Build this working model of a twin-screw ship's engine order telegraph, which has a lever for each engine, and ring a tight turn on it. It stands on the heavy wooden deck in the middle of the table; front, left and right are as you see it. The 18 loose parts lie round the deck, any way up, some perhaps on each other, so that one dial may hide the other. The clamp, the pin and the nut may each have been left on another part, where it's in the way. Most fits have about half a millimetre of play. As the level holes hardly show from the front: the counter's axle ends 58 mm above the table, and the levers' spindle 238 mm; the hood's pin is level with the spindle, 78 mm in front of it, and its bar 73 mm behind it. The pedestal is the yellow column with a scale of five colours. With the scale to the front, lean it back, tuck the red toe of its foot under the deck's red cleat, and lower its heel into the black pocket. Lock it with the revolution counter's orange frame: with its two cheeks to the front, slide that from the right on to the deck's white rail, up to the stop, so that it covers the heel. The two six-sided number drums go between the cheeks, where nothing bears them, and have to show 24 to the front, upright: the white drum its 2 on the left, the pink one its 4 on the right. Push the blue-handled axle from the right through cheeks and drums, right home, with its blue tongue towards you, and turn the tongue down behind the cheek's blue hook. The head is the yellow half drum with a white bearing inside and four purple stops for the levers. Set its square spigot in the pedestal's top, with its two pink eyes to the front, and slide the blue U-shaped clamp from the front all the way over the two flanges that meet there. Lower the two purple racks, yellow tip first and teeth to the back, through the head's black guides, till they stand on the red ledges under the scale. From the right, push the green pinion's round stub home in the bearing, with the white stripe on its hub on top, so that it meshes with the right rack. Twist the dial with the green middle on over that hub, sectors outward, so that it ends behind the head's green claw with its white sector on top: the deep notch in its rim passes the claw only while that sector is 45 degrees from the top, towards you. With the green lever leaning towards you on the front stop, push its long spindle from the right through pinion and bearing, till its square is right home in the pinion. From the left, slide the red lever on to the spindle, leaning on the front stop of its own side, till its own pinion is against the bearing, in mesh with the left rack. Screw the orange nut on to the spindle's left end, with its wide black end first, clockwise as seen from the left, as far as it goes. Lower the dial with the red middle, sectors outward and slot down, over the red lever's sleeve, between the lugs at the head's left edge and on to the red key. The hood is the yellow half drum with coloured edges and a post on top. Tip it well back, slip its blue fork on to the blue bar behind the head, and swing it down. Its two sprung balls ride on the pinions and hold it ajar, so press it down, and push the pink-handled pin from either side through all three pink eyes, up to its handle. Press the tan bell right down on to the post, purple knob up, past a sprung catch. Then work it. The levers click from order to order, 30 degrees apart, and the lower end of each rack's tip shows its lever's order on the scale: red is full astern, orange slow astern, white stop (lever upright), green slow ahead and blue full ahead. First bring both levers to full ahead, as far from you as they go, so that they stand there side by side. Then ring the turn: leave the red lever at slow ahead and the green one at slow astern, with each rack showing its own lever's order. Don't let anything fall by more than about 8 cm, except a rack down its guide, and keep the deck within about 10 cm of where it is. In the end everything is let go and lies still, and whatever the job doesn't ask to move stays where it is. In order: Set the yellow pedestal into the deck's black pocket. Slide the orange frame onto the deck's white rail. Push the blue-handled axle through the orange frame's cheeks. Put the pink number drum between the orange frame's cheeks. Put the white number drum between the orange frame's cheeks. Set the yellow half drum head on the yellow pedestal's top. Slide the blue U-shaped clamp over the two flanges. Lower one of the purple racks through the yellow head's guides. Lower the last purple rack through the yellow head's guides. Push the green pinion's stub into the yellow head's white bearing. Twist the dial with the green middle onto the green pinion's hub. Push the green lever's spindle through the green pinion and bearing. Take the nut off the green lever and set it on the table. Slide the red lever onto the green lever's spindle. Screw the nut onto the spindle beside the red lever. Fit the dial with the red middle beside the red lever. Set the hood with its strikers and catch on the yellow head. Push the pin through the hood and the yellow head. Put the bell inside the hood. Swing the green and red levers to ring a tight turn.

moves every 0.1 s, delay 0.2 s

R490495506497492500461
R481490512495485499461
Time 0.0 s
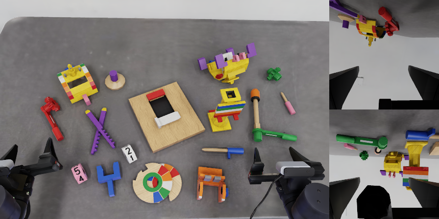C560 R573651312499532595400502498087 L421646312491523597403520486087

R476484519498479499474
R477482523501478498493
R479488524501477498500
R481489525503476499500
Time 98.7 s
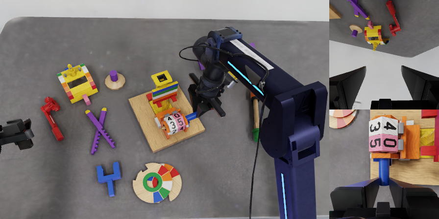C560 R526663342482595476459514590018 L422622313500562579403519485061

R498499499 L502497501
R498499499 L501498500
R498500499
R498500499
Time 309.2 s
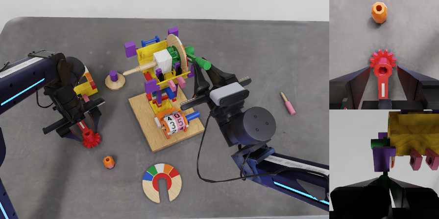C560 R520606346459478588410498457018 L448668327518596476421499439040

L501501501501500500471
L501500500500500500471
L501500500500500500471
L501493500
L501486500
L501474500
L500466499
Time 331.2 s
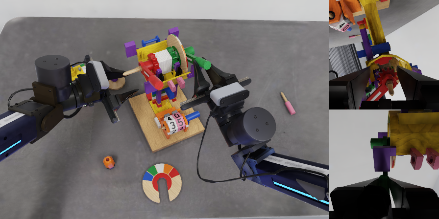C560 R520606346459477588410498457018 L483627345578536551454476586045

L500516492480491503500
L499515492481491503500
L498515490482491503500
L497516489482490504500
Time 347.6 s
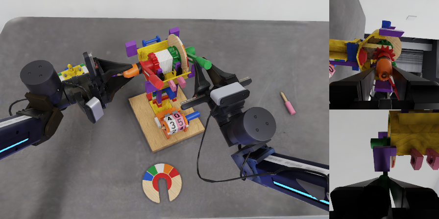C560 R520606346459477588409497458018 L483617346590501544500400504027

L501500499547500522490
L501500499554500525490
L500500499556500526490
L500500499557500527490
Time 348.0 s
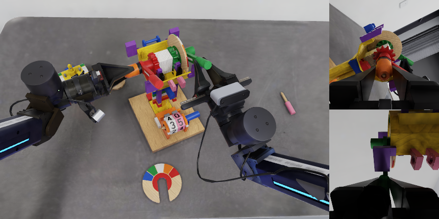C560 R520606346459477588409497458018 L483617346590501544523414455027

L500500499558500527490
L500500499537500517490
L500501499517500508490
L499501500504500502490
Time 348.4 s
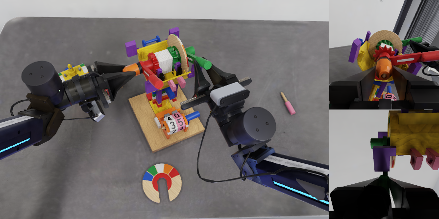C560 R520606346459477588410498457018 L483617347590500544542470414027

L499500500
hold
hold
L499501500499500500514
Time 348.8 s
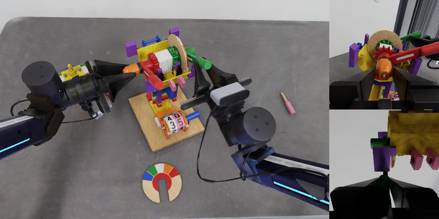C560 R520606346459477588410498457018 L483617347590500544543480412027

L500501499500500500512
L500501499499500500510
R502501501
R502501501
L499502501
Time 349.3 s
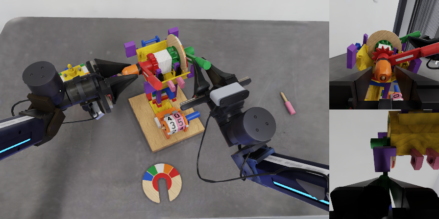C560 R520606346458477588410498457018 L484616346590500543542481411037

L499501501
L499501500479500490500
L499501500459500481500
L499500500447500475500
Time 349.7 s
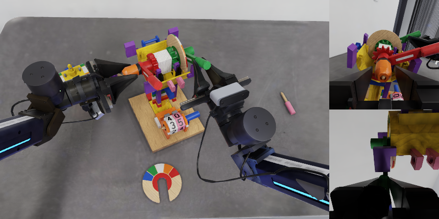C560 R519606346458477588410498457018 L483616346590500543542480412038

L500500500443500473500
L500501500442500472500
L500501500442500472500
L500500500442500472500
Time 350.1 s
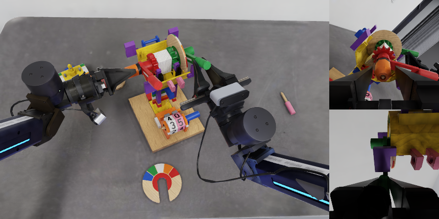C560 R520606346458477588410498457018 L483617346590500544527421445038

L500500500442500472500
L500500500462500482500
L500500500482500492500
L500500500495500498500
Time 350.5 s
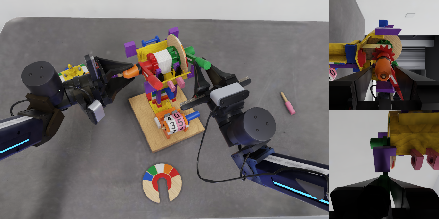C560 R520606346458477588410498457018 L483617346590501544497400508038

hold
hold
L500500501499500499462
L500500500499500499462
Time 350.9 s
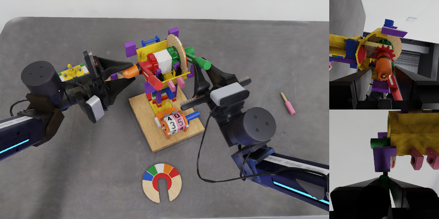C560 R520606346458477588410498457018 L483617346590501544493402517038

L500499500500500500475
L500499500500500500475
L500500500500500500475
L500500501
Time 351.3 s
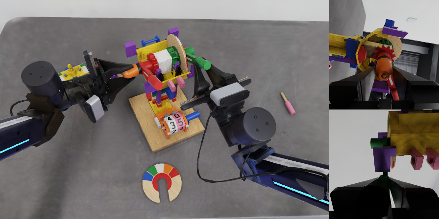C560 R520606346458477588410497457018 L483617346590501544492402518027

hold
L501500501508500503490
L501500501515500507490
L501499501529500514490
L501500500539500519490
L501500500545499521490
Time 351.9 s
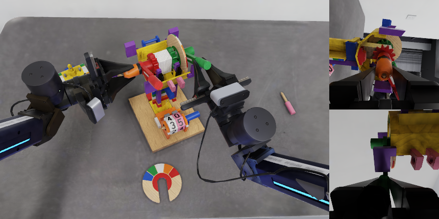C560 R520606346458477588410497457018 L483617346590501543498400506027

L501500500547499522490
L500499500548499522490
L500499500548500522490
L500499500548500522490
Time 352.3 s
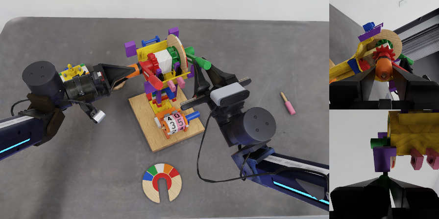C560 R520606346458477588410497457018 L483617346590501543522413455027

L500499500550500523490
L501499499536500516490
L500498499521500509490
L500498499511500504490
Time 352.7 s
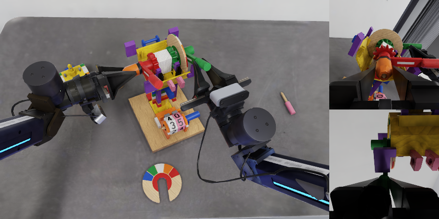C560 R520606346458478588410498457018 L483617347590501544539452421029

L500498499508500503490
L500498499507500502490
L500498499506500502490
L501498500504500501490
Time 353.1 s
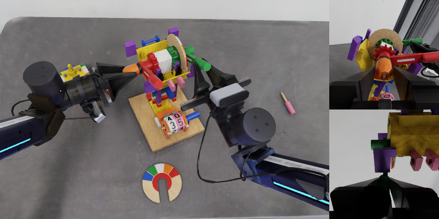C560 R520606346458478588410498457018 L483617347590501544540461417029

L501498500503501501490
L500498500
hold
hold
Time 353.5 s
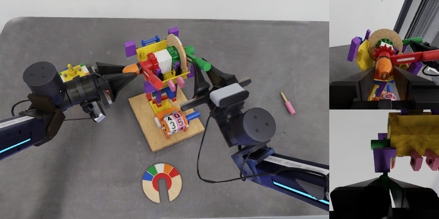C560 R520606346458478588410498457018 L483617347590501544541464416029

hold
hold
L500498499500500500514
L500499499500500500511
L500499499499500499508
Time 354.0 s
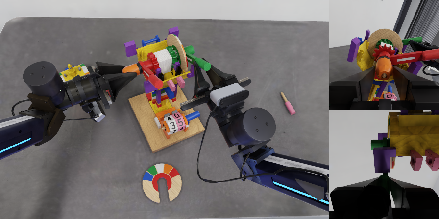C560 R520606346459478588410498457018 L483617347590501543541466416029

L500504501496499499500
L500505501496499499500
L500505501496499500500
R500499500 L490504496497499500500
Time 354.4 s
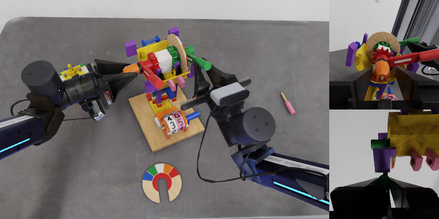C560 R520606346459478588410497457018 L483615346590499543540469414038

R502499500 L480504491
R502499500501500499517 L474501488
R501499500500501499517 L474500486
R501500500500501499514 L485499491
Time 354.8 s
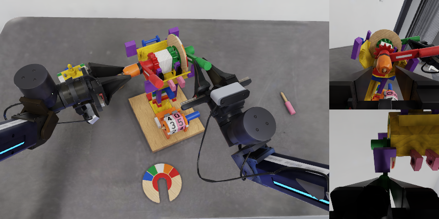C560 R520606346458478588410497457019 L478617344590500544542466416038

R503504502 L495499496
R504505502499503499500 L503514495492502502500
R504505502499503499500 L506528492485503503500
R506507494 L510531488480504503521
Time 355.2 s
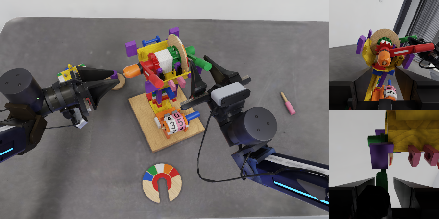C560 R519605346457476587410497456033 L473617342590501544541465416038

R508508486 L513525485479504503521
R510505480 L514518484479503503512
R511503479 L514515485479501502500
R507502487 L514512487478500502500
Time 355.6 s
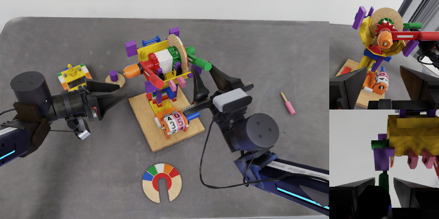C560 R522608343459478588410497457033 L477626337591514538539448424057

R503500495 L515511487478499503500
R515504498496503497500 L515510487478499504500
R529510497491505494500 L514511486478498504500
R523510498492504494500 L508508491485498503500
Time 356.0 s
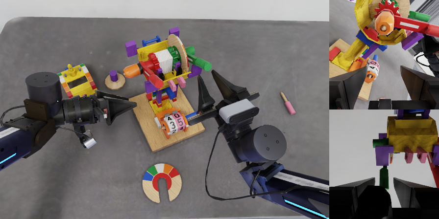C560 R524608338459478589409498458033 L483631332591526532541432439058

R521513505489505493500 L508508490486498504500
R527511511487506493500 L511509488483498505500
R535509510485508493500 L512511484480498507500
R536510506484508493500 L511513483479497508500
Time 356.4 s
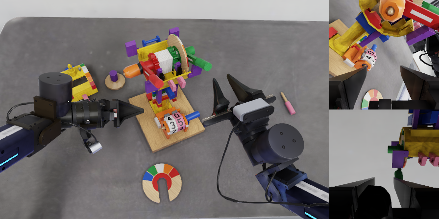C560 R535611339465491593406500465033 L487634328589536527545423455058

R536510500483508494500 L509515482480497509500
R537509496482508495500 L508516481480497510500
R523507495488505497500 L504511487486498507500
R521507490489504498500 L503510487487498507500
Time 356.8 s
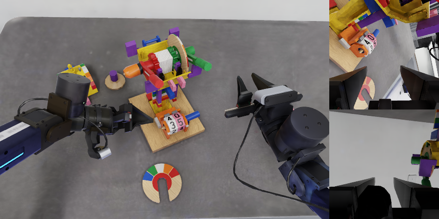C560 R549613341477512597403502476033 L491638322584551519554420474058

R527506486487506499500 L503511484486497509500
R523501488490505499500 L503510486488498508500
R520504483489505500500 L501511486488498508500
R523505477488505500500 L501511485488498510500
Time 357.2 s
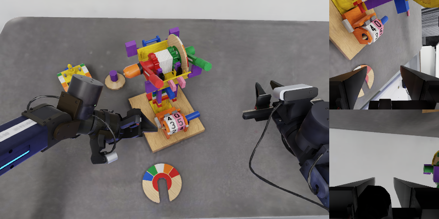C560 R560616337485527595401502484033 L493641317578561512562423488058

R521503479490506500500 L501509485489498509500
R518505476490505500500 L499510485489498509500
R519506471489506501500 L498511484489498510500
R518504471489506501500 L498510484489498510500
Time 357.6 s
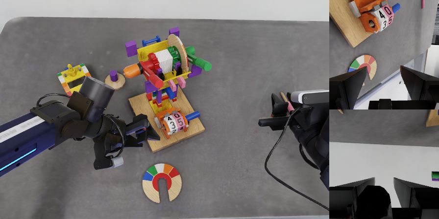C560 R567617330492540591400501491033 L494645312571570505570429499058

R514506468489506502500 L497510484490498511500
R512508465489506503500 L497509484490498511500
R512507463489506503500 L496510483490498512500
R507505477493503502500 L494511482489498514500
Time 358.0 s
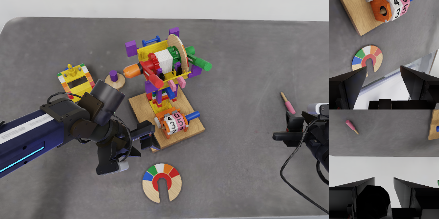C560 R574620318499552585400499499033 L493648307562579498579439508058

R502502490497501501500 L493513480488498517500
R499499499 L491514479488498518500
R499497500 L490514478488498519500
R500496500 L489513481489498520500
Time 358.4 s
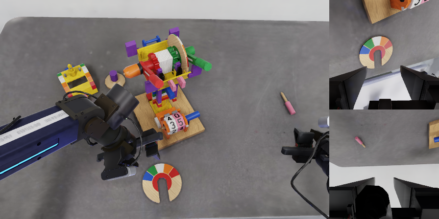C560 R577622310501559580400497504033 L492651302550586491587452514058

R501496500 L489514482490499521500
R501497500 L492516487492500520500
L495518490494501520500
L500516496497501514500
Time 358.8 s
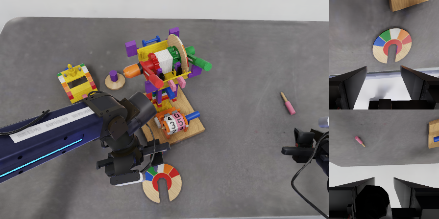C560 R577621310501559581400497504033 L490657296525595479596479520058

L502513499498501509500
L503509501499501505500
L503507500499502504500
L502506499499502504500
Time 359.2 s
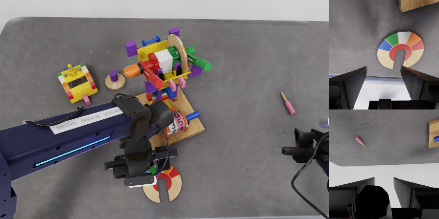C560 R577621310501559581400497504033 L491663295510597477598494519058

L502506499499502504500
L501506499499501504500
L501505499499501503500
L500504498498501503500
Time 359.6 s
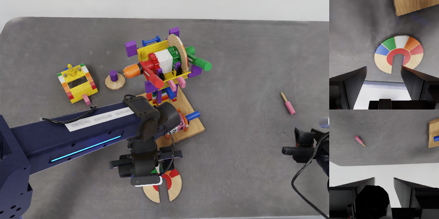C560 R577621310501559581400496504033 L493666296506597477599497517058

L499502497
L498500496
L497499496
L497500496
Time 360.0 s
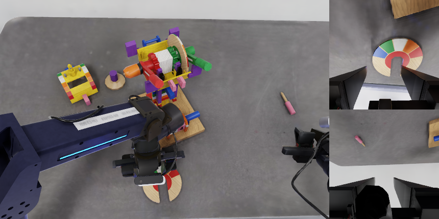C560 R577621310501559581400496504033 L493667297505597477599499517058

L497500496
L498500497
L499500498
hold
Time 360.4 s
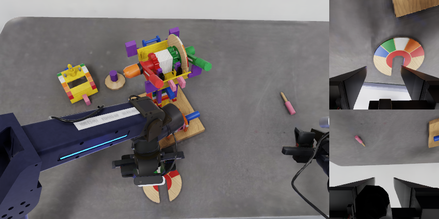C560 R577621310501559581400496504033 L493667296504597476599500516058

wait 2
L501509497
L501518495
L502521495
L503517497
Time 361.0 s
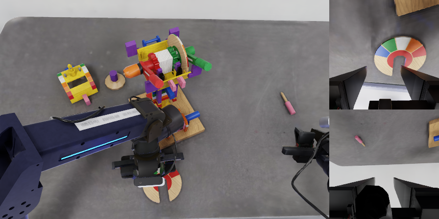C560 R577621310501559581400496504033 L493669295503597476599501516058

L503513498
L502512498
L501508499
L501504500
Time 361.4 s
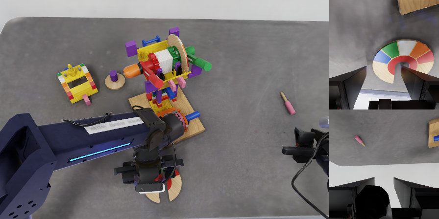C560 R577621310501559581400496504034 L493675294503597476599501516058

L501503500500500499460
L500503500500500499460
L498503500500500500460
L498503500500500501461
